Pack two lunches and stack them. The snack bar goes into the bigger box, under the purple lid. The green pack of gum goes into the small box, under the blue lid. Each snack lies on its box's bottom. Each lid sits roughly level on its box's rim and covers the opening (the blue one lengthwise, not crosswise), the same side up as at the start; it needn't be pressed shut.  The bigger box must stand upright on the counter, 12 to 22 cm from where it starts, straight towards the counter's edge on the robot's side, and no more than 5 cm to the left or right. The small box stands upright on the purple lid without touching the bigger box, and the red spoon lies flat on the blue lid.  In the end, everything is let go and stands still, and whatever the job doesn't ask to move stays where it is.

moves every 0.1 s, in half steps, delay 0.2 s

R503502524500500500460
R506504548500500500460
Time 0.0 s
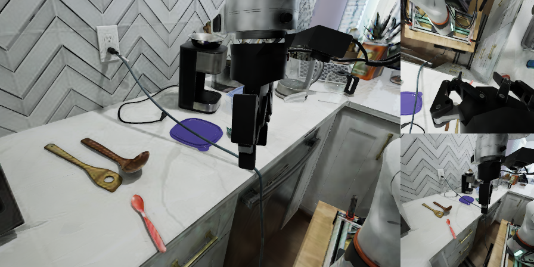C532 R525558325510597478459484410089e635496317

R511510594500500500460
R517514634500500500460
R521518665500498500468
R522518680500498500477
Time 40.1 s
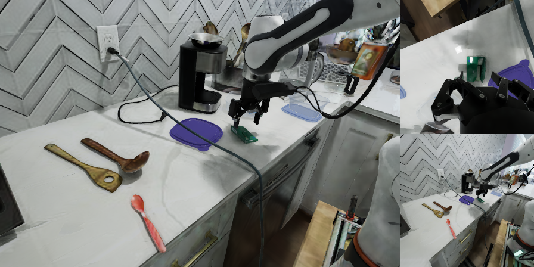C532 R548609439500600500410500457082e607491348

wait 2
R501512503
R504526502500496500500
R503536504
R500542504
R498540508501496503500
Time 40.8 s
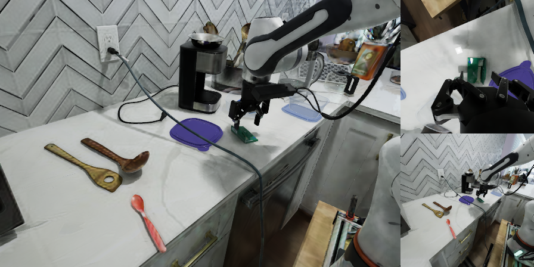C532 R549611439502600499410501457082e606491348

R496536507502496505500
R494524508501496507500
R494514508501496507500
R494506508499498506500
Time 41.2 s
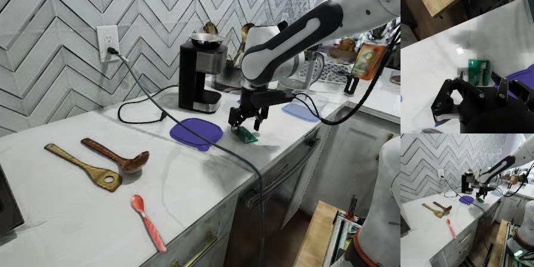C532 R549616438503600500410503456082e603492349

R494502508499498506500
R494502508501498507460
R494502508501498507460
R494502506500498504460
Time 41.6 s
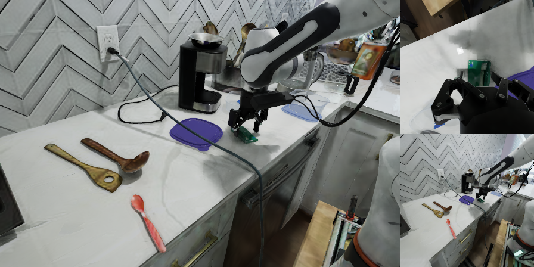C532 R549617439503600500410502456079e602492350

R496502503500498504460
R497502501499498502460
R496502498500500500460
R496502498500500500460
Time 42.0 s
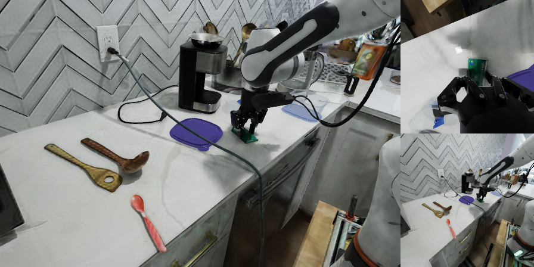C532 R549617440500600500411500455050e602492350

R496502498500500500460
hold
hold
hold
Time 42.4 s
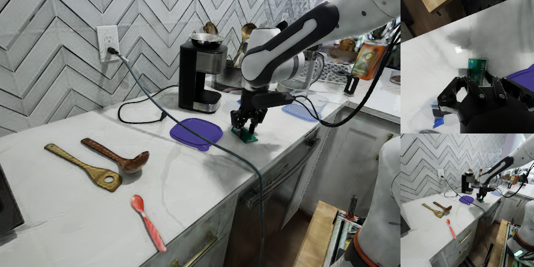C532 R549616440500600500411500455050e602492350

R499478497
R501452498
R520414513500498500490
R542378527498496499490
R585370554499492497490
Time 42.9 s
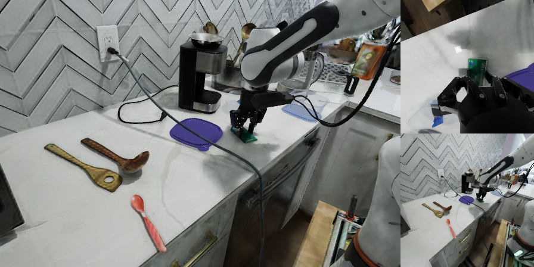C532 R548615440499600500411500454050e604492349

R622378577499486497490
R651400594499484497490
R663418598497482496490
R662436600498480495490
